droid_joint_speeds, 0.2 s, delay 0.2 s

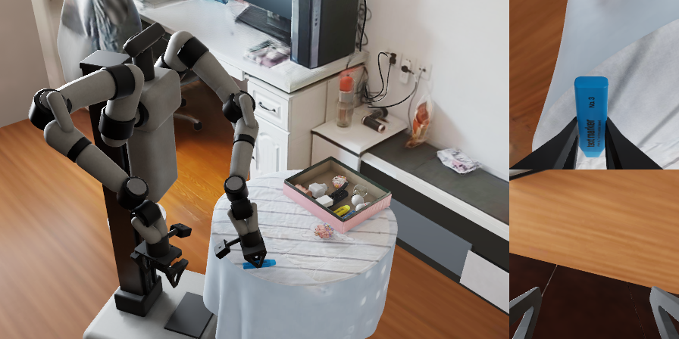R joints -75 102 -90 -109 3 8 -58, 247 -453 179, -1 0 -100, 98 -22 -1, 89. L joints -56 -15 -90 -63 -33 22 -70, 407 -172 31, 19 11 -98, -51 86 0, 21. Camera 846 -1387 1249, -29 77 -56, 94 35 0

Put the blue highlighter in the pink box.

[0.00, 0.00, 0.00, 0.00, 0.00, 0.00, 0.00, 0.01, -0.23, 0.11, 0.10, -0.25, 0.11, 0.04, -0.12, 0.85]
